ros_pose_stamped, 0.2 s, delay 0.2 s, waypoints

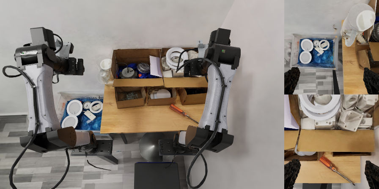R 275 -276 298, 46 0 -89, 0 -100 1, 94. L 280 272 308, 49 0 -87, -1 -100 0, 94. Camera -144 -36 848, 48 0 -88, 0 -100 0
right_pose: {position: {x: 0.2754, y: -0.2760, z: 0.2981}, orientation: {x: 0.971, y: 0.003, z: 0.239, w: 0.002}}
right_gripper: {position: 0.0940}
left_pose: {position: {x: 0.2797, y: 0.2720, z: 0.3083}, orientation: {x: -0.967, y: 0.003, z: -0.255, w: 0.000}}
left_gripper: {position: 0.0940}

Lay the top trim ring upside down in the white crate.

right_pose: {position: {x: 0.3009, y: -0.2785, z: 0.2890}, orientation: {x: 0.971, y: 0.003, z: 0.239, w: 0.002}}
right_gripper: {position: 0.0720}
